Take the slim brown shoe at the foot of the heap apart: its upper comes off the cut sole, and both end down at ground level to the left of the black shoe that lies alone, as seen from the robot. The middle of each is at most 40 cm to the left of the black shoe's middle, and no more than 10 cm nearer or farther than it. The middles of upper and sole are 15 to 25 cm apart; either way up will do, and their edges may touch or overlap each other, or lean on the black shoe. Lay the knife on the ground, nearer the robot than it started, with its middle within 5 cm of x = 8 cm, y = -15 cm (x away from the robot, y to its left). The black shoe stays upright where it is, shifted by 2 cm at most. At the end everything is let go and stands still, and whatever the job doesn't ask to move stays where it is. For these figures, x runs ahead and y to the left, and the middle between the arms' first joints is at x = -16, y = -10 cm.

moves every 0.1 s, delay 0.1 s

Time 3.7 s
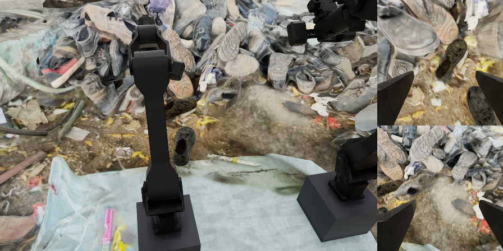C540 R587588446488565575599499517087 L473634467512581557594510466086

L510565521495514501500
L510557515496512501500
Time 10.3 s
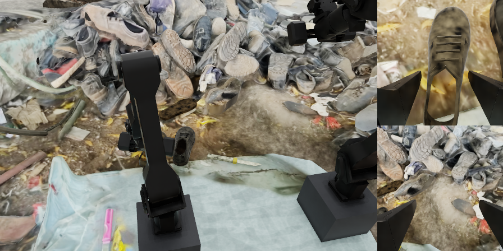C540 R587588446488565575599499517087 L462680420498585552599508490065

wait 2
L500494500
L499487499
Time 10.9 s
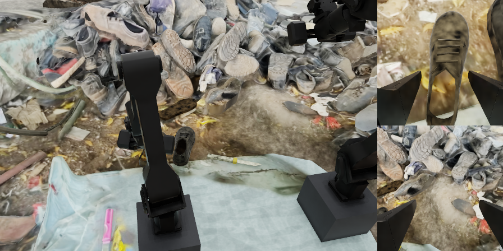C540 R587588446488565575599499517087 L462676420498585552599508490071

L507461508500500500509
L509464512
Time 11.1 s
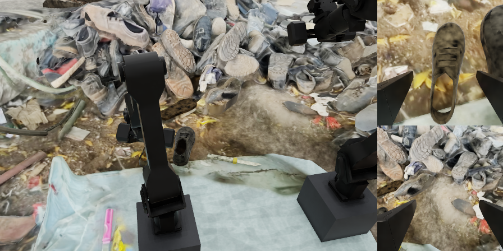C540 R587588446488565575599499517087 L463669421498585552599508490087

L509474514
L508483512
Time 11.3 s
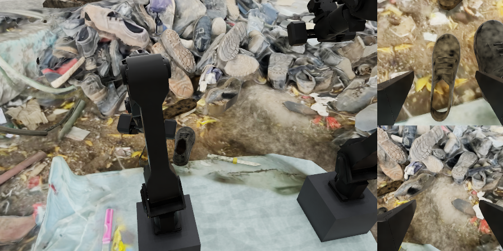C540 R587588446488565575599499517087 L464662424498585552599508490086

L505493506
L502498501
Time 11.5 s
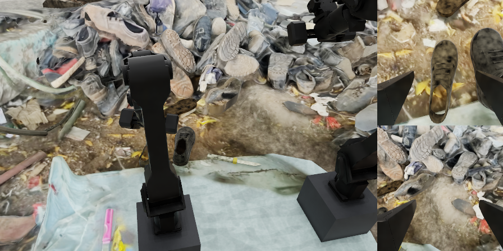C540 R587588446488565575599499517087 L466660426498585552599508490086

hold
hold
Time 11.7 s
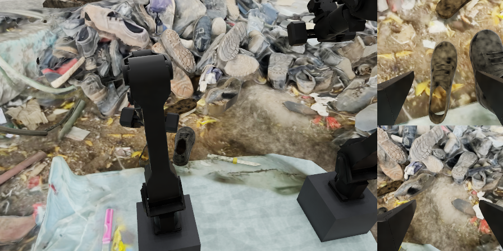C540 R587588446488565575599499517087 L466659426498585552599508490086

hold
L501501502
L501500508499502500500
L501500516498505500500
L502500525498507499500
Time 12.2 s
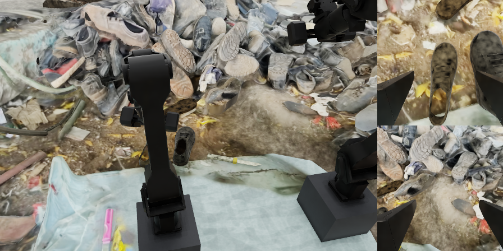C540 R587588446488565575599499517087 L466659428499586551599508488086

L504501531498509499500
L504502536498511499500
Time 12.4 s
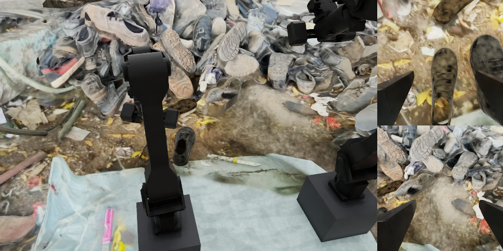C540 R587588446488565575599499517087 L466659433502587550598508483086

L506504538498512499500
L507506541498513498500
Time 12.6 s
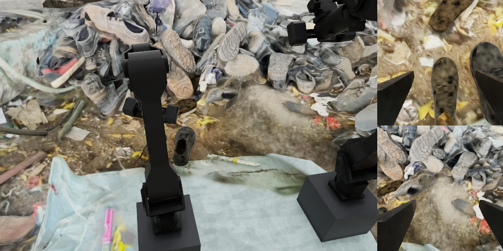C540 R587588446488565575599499517087 L467660441507587549597506475086

L508508541498513498500
L508511539498514498500
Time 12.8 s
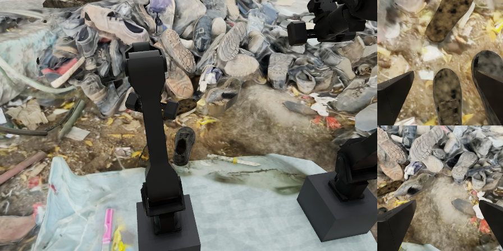C540 R587588446488565575599499517087 L468662449512588546594505467086

L509512537499514498500
L510514534499513498500
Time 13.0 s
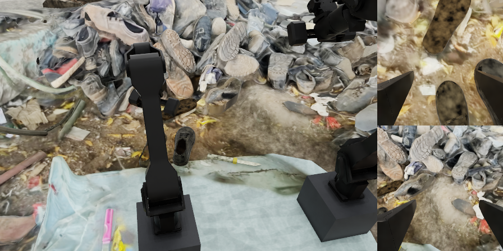C540 R587588446488565575599499517087 L470664457518588544591503458086

L510515530499512498500
L509514526500511498500
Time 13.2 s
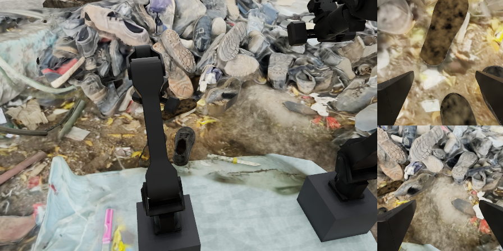C540 R587588446488565575599499517087 L472667464523588542587501450086

L509514520500509498500
L508511516500507499500
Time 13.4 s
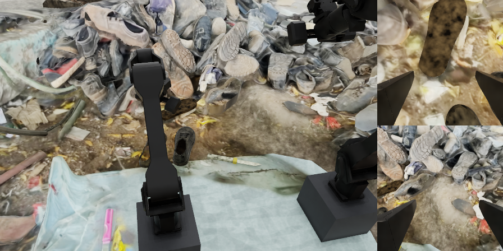C540 R587588446488565575599499517087 L473670468527588540583500444086

L506509511499506499500
L504506506500504499500
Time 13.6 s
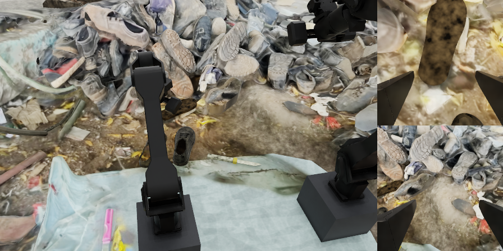C540 R587588446488565575599499517087 L475672471530587538580499440086

L502503502
hold
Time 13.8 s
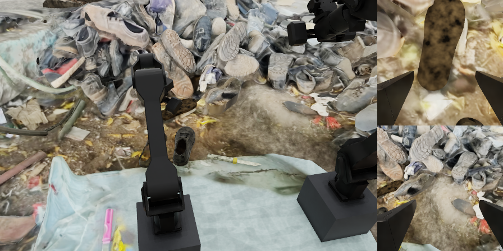C540 R587588446488565575599499517087 L475673472531587537579498438086

hold
hold
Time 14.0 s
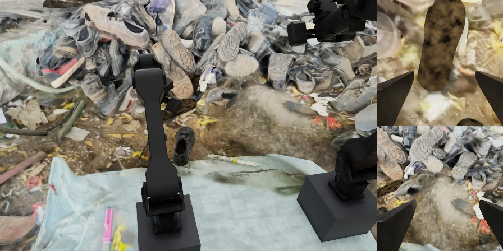C540 R587588446488565575599499517087 L475674472531587538579498438086

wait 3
L501501506
L503502511
L504504513
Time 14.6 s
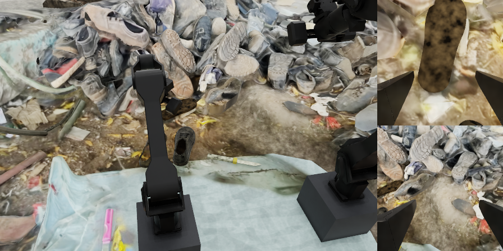C540 R587588446488565575599499517087 L476674474532587538579498438086

L503506513
L503509511
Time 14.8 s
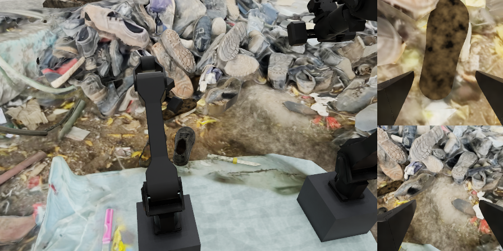C540 R587588446488565575599499517087 L477675476532587537579498438086

L502510510
L501512507
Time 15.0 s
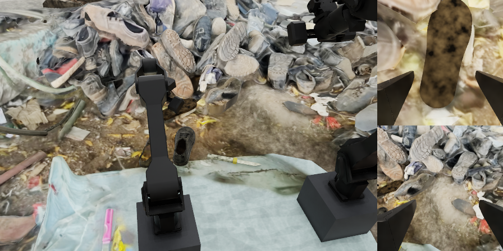C540 R587588446488565575599499517087 L478677478532587537578498438086

L501514505
L500513504
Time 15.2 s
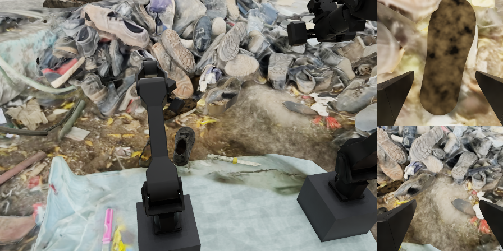C540 R587588446488565575599499517087 L478679479532587537578498438086

L499510502
L499505501500499501460
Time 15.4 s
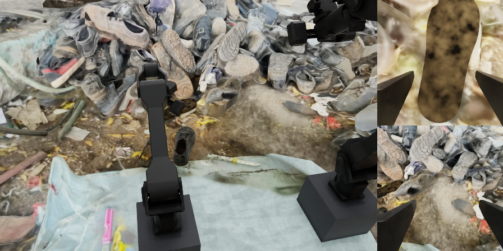C540 R587588446488565575599499517087 L478682480532587537578498438086

L499501500500499501460
L499501500500499500460
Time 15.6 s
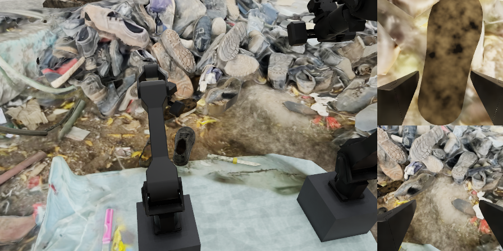C540 R587588446488565575599499517087 L478683480531587537579498438067

L500500500500500500460
L499500500500500500460
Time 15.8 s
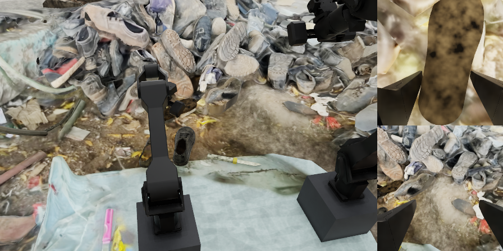C540 R587588446488565575599499517087 L478683480531587537579498439062

L499500501500500500460
L500494495500499500490
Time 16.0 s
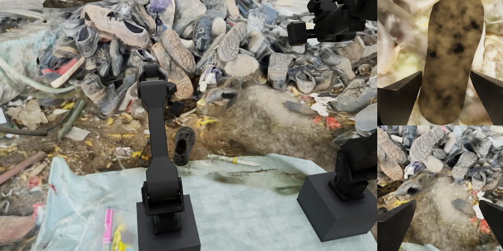C540 R587588446488565575599499517087 L478683480531587537579498439062

L501490490500497500490
L501481479500494500490
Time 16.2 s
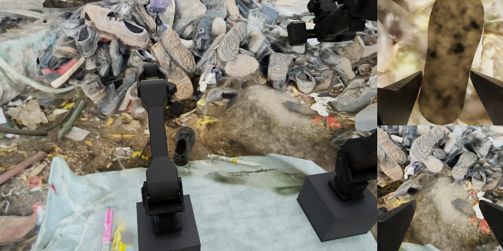C540 R587588446488565575599499517087 L478682478531588537580498439062

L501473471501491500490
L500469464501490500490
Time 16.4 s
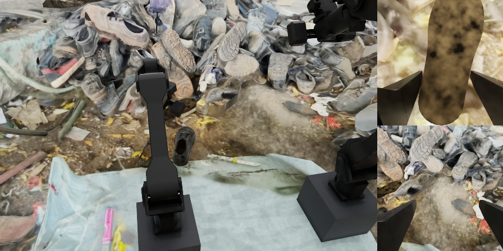C540 R587588446488565575599499517087 L478678474529588538582498443056

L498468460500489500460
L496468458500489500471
